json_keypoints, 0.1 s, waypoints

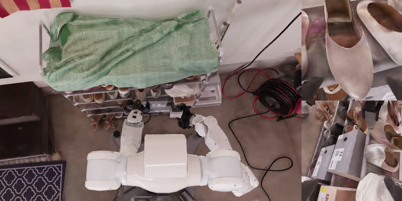R 361 -120 -34, 48 52 -70, 70 25 67, 86. L 460 105 -117, 77 -13 -62, -18 -98 -2, 84. Camera -39 48 1362, 32 0 -95, 0 -100 1
{"right": {"points": [303.3, -182.3, 50.7, 324.0, -133.3, -69.3, 398.3, -106.2, 1.7]}, "left": {"points": [367.4, 120.6, -42.6, 450.7, 53.3, -117.8, 469.9, 156.0, -115.8]}}

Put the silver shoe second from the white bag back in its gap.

{"right": {"points": [303.0, -182.1, 50.6, 323.5, -133.3, -69.7, 398.5, -106.0, 1.9]}, "left": {"points": [329.0, 126.0, -20.6, 413.8, 59.9, -95.4, 431.5, 163.2, -93.2]}}
